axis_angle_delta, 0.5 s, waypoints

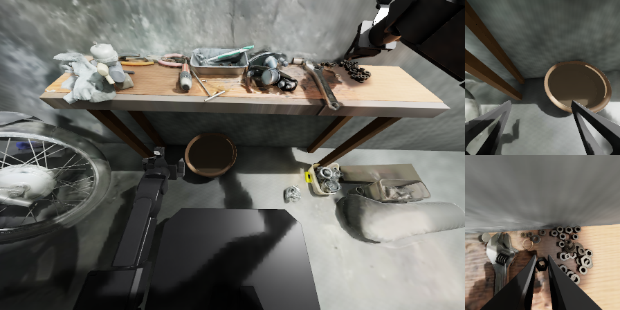R 740 -387 61, 61 -4 -79, -7 -100 0, 19. L 477 280 -233, 86 11 -51, 2 -98 -17, 99. Base. Camera 218 21 267, 50 -2 -87, 0 -100 3

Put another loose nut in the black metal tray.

right position: -0.2 -0.6 0.6; rotation: -0.08 -0.49 -0.87 1.1; gripper: 0.8
left gripper: 9.9
base: 0.0 0.0 0.0
